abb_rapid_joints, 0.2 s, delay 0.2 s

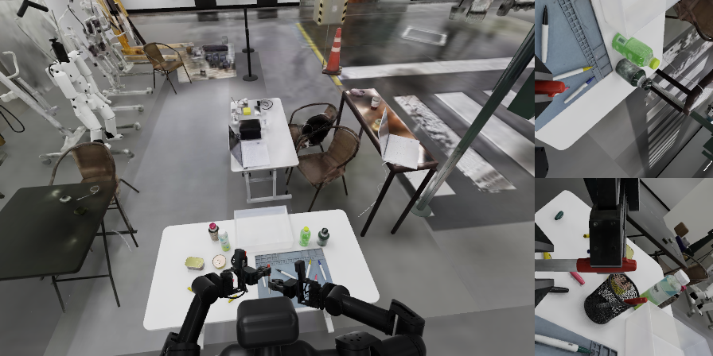R joints -32 -61 68 -120 -87 10 -2, 375 -31 184, 41 82 -40, 59 -57 -58, 25. L joints -10 21 -15 -119 65 64 2, 423 -9 224, 41 -82 -41, -59 -58 57, 12. Camera -85 -9 1349, 70 -2 -71, -4 -100 -2
T_ROB_R: MoveAbsJ [-31.8,-60.9,67.7,-119.7,-86.6,10.4,-2.2], vmax, fine, tool0;
T_ROB_R: g_MoveTo 24.8;
T_ROB_L: MoveAbsJ [-9.7,20.8,-14.8,-118.6,65.4,63.8,1.5], vmax, fine, tool0;
T_ROB_L: g_MoveTo 12.4;

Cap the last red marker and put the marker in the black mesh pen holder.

T_ROB_R: MoveAbsJ [-30.4,-67.7,67.1,-124.1,-88.1,9.3,0.1], vmax, fine, tool0;
T_ROB_R: g_MoveTo 26.5;
T_ROB_L: MoveAbsJ [-12.1,30.5,-17.7,-117.8,48.7,49.2,-11.0], vmax, fine, tool0;
T_ROB_L: g_MoveTo 0.0;
